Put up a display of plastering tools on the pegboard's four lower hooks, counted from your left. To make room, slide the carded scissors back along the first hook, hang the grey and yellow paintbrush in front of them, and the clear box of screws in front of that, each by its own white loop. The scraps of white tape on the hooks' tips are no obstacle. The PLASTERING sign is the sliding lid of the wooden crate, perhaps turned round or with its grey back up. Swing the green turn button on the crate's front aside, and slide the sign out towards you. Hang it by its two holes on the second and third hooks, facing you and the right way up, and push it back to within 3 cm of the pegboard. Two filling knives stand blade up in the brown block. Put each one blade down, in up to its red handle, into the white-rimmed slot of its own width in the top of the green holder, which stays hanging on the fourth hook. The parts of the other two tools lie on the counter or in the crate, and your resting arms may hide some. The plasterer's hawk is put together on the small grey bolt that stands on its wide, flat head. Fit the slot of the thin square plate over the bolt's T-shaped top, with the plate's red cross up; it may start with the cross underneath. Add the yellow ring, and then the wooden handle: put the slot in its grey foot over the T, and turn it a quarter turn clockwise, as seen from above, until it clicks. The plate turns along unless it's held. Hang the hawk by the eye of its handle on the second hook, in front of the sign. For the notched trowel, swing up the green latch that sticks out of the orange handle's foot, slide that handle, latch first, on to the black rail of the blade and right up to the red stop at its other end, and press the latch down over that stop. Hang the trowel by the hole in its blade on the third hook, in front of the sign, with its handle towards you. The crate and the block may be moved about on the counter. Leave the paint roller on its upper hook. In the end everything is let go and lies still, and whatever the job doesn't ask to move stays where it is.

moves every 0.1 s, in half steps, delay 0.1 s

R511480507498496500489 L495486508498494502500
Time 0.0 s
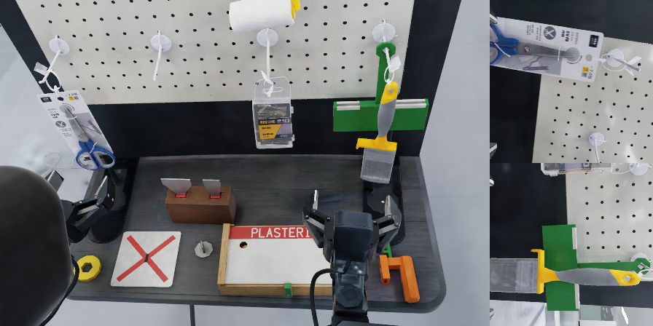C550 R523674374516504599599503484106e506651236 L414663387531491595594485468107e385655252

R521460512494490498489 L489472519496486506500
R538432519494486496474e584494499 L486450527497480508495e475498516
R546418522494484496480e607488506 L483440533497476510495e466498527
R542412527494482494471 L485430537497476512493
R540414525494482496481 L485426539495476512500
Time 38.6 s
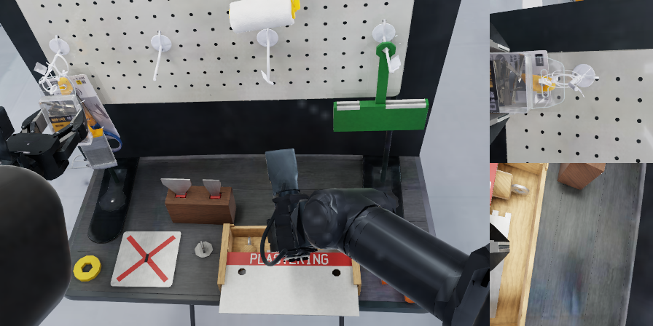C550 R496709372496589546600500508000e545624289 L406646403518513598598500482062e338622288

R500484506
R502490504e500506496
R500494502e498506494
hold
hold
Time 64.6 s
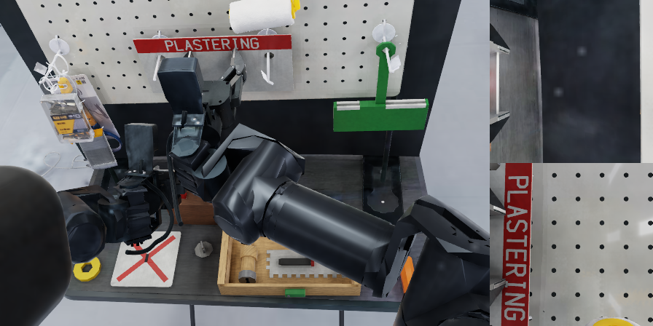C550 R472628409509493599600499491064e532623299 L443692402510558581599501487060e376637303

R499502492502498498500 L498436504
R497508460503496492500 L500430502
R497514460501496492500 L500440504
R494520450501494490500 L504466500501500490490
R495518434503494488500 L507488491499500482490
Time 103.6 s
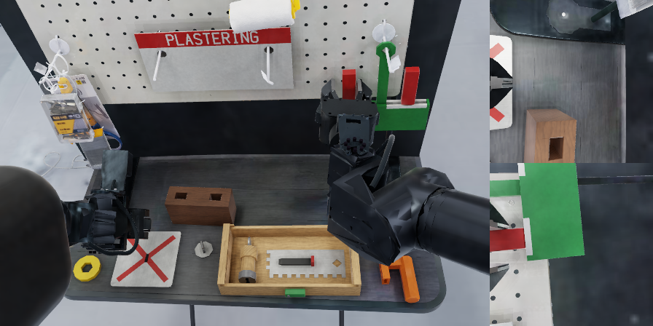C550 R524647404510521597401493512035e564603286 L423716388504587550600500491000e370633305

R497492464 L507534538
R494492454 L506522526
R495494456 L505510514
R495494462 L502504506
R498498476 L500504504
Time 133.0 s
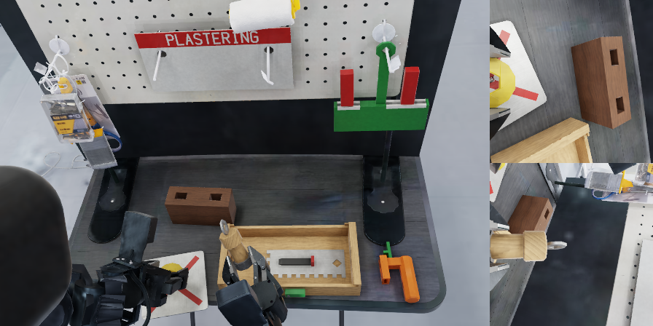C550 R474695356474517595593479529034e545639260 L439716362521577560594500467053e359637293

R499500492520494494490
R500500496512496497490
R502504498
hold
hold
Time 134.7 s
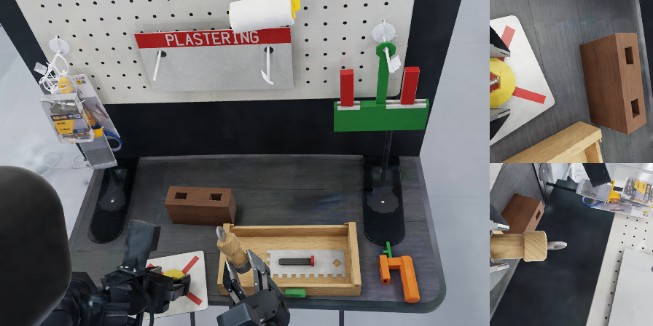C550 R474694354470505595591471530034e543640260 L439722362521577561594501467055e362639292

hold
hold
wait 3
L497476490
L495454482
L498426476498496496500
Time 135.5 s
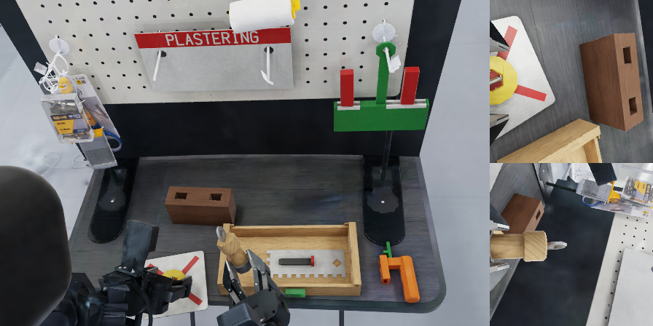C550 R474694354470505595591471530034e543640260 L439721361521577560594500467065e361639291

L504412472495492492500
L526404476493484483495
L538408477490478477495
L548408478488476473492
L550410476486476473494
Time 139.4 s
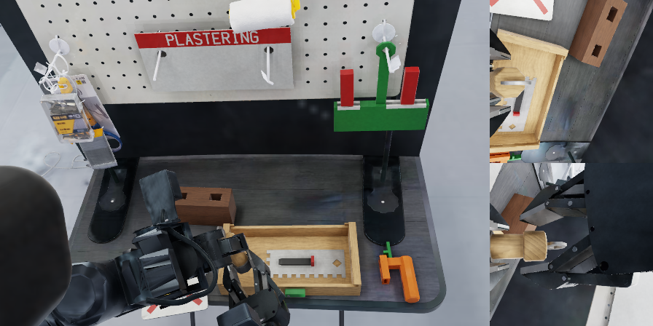C550 R474694354470505595591471530034e543640260 L471686355529579554592461507049e378646289

L504508506
L502504504502500500469
L502500502502500500469
L502500498500500500478
L502500498498500500487
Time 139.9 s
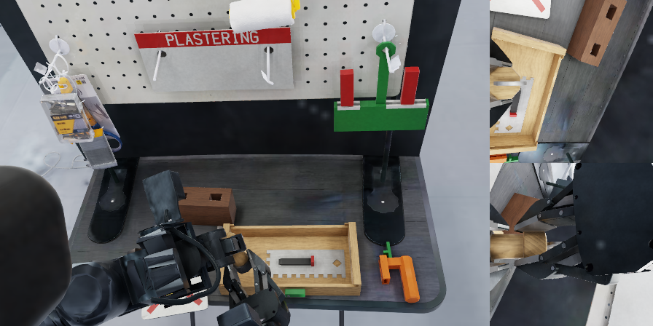C550 R474694354471505595591471529034e543640260 L472688356529578555592461507032e378646289

L502500498500500500487
L502500498500500500487
hold
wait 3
R500500500498500500514
R500500500498500500512
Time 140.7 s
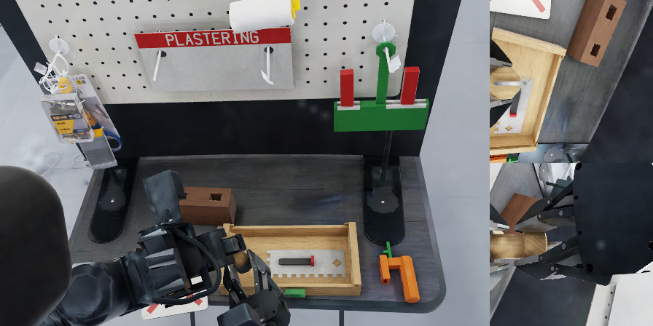C550 R474694354470505595591471530034e543640260 L472688356529579555592462507032e379646290

R500500500500500500509
hold
R510502477
R516498455
R509510441494494498500 L482508503504498506490
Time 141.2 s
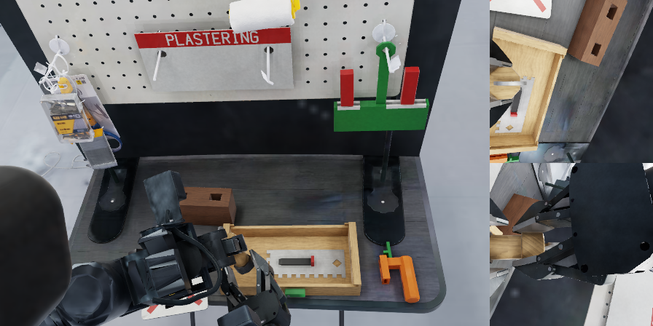C550 R475693352470504595591471530044e544640259 L472688356529579555592461507032e378646289

R500518444488486497500 L466514505509496513490
R485526465484480495491 L446524502514494521490
R477532486480476496491 L438528503518494525490
R470528498480474496487 L432534501518494529490
R472528504481472493492 L430534502518492529490
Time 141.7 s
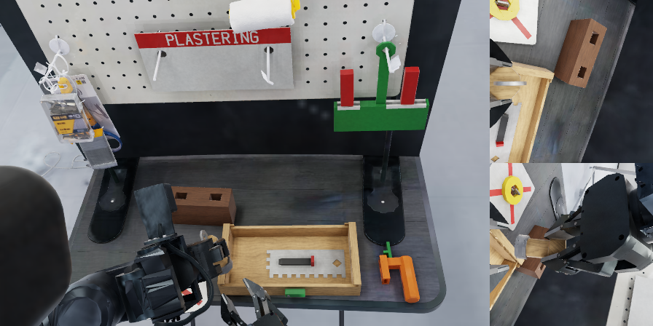C550 R471699342455518588584474548035e550636257 L462692358515574565597475507032e375646287

R482516503488482497495 L452524502512494519490
R484518505488484497492 L452526500510496519490
R474530498482476495493 L440524505516494523490
R470532502479472494489 L436536503516494523490
R468530505479470494493 L444542500512494519490
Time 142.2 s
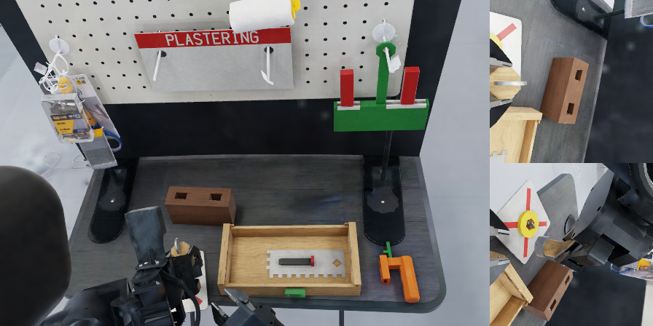C550 R464706341438533572570480569022e551634262 L448697359497565576599493510032e371646285

R468530505479470494489 L452546502505496514490
R468530506479472494492e480504532 L460550501503498508490
R470530506479474494492e476506532 L474530502e498508478
R473526508482476495500 L488514497e501508482
R477522510486478495491
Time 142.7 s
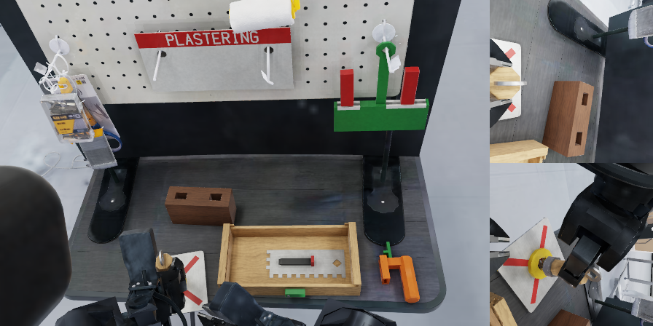C550 R456715340424548544547493588007e547635270 L439706360490561579599501512032e370647281

R481522508488482497494
R489522513492490499500
R495524516
R497520514498498498500
R498512506
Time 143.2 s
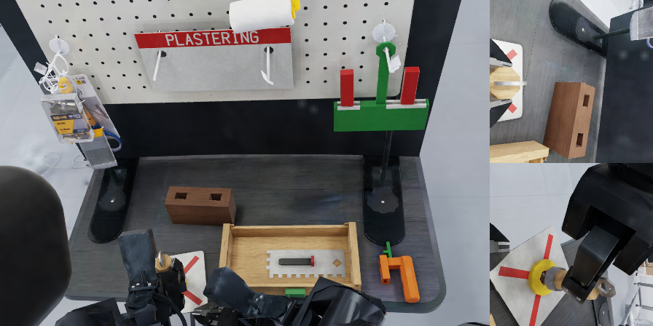C550 R452720341421552532537500593000e541636276 L439706359490561578599501512032e370648280

R501508508
R501512508
R501514510
R501514510
R501514510
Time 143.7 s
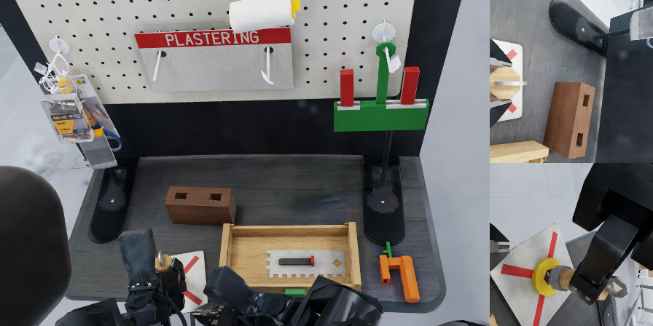C550 R452724343421553530536500593000e537637278 L439706359490561578599501512032e370648280

R501508508 Le503504488
R500502506 Le503504488
hold
hold
hold
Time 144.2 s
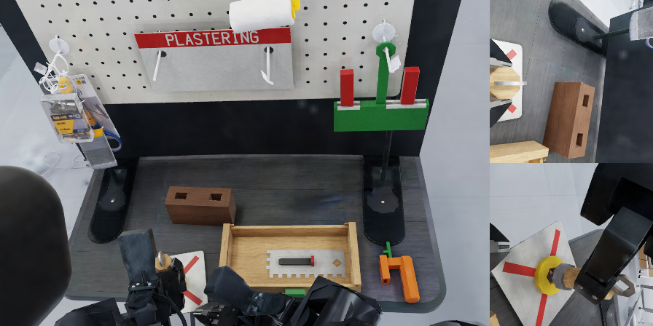C550 R451725343421553530536500593000e535638278 L439706359490561578599501512032e370648279

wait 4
L498506502498500498490
L496510504
L494514504
L496514502
L498512500
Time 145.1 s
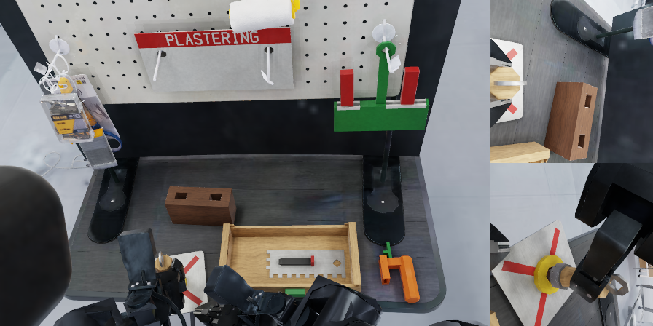C550 R451725344421553530536500593000e535638278 L438708360491562578599500512032e370648279

L500512500
L500512500
L500514498
L500508498
L500504498
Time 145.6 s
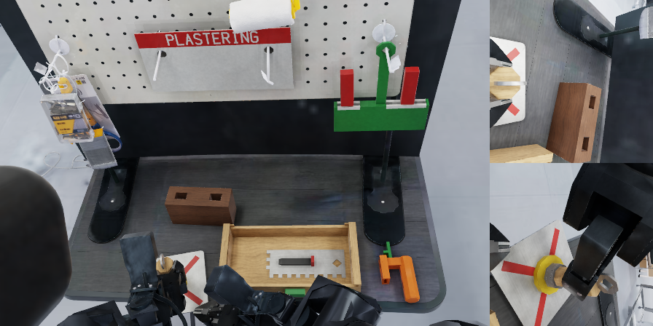C550 R451725344421553530536500593000e535638278 L438711360491562578599500512032e371649279

hold
hold
L500502500498508500490
L500502500498518500490
L496500500500528500490
L494500500500534500490
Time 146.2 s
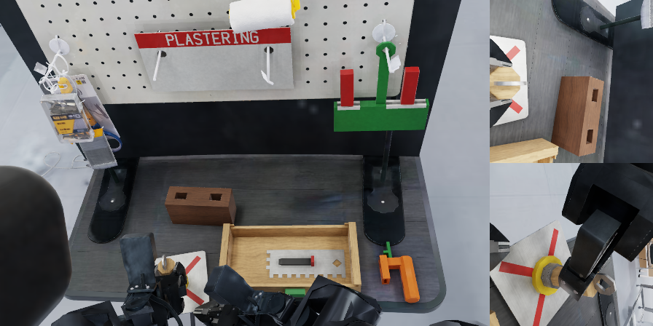C550 R451725344421553530536500593000e535638278 L439711360498563578600499503032e368647279

L492500501500536502490
L492500501500538502490
L494500502500540502490
L492500503500540502490
L492500501500540502490
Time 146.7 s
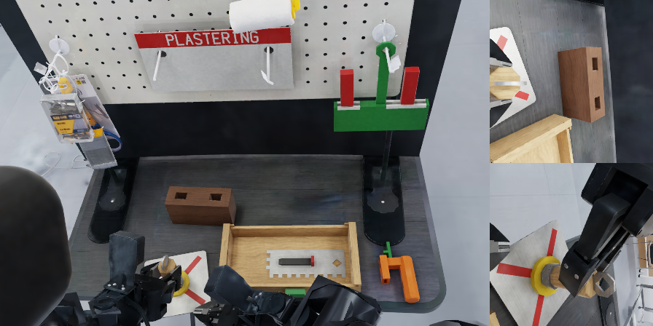C550 R451725344421553530536500593000e535638278 L439711360522563575596498473032e357642283

L492500501500540502490
L492500503500538502490
L492500503502538502490
L492500505502538504490
L492500507500538504490
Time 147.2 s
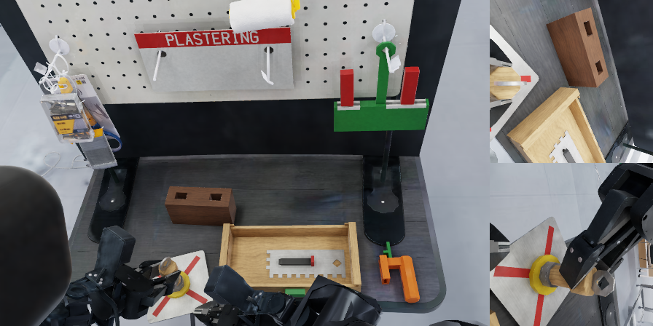C550 R451725344421553530536500593000e535638278 L440711359550562560578498437032e349634288

L492500507500540502490
L492500505502540502490e493484513
L492500505502538502490e497488512
L492500507500536500490
L494500506500538500490
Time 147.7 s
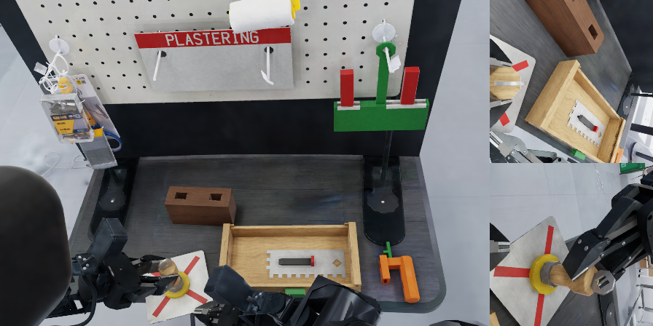C550 R451725344421553530536500593000e535638278 L440711359568562538550499413032e347629292

L494500506502538502490
L497500508502538502490
L497500508500538502490
L497500508500536502490
L497500508502534502490
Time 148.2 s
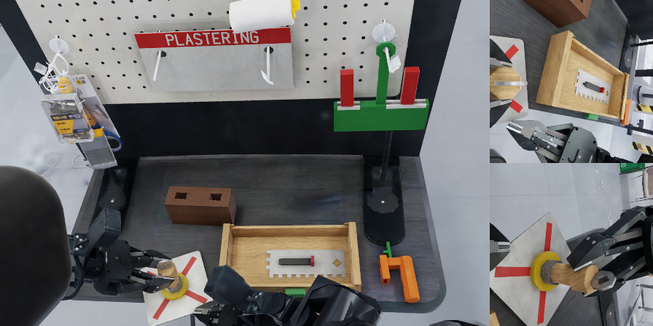C550 R451725344421553530536500593000e535638278 L439711358577562512516499401032e351627298

L499500508502528500490
L499500508502522500490
L500500506500512500490
hold
hold
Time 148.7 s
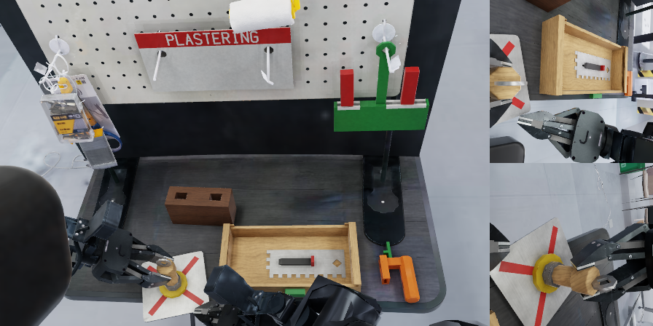C550 R451725344421553530536500593000e536638278 L439711359578562497497499400032e356627303

hold
hold
R519488484
R538476469
R553472460498502498500
R555472456496504498500
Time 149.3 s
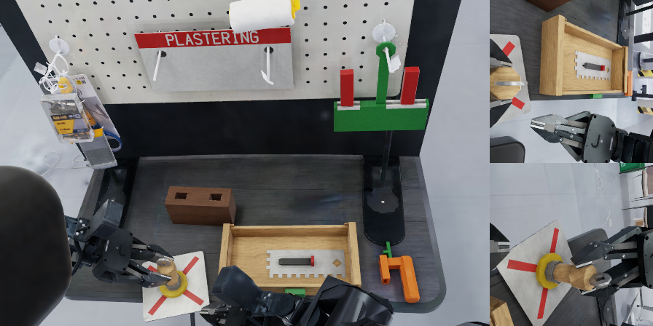C550 R457721342421553532537499593000e542635276 L439711359578562497497499400032e356627303

R553470458496506498500
R560480475490514495514 L500478500
R565484491485522493509 L500458500
R554486502487520493507 L500454504
R550488502487518493507 L501442510
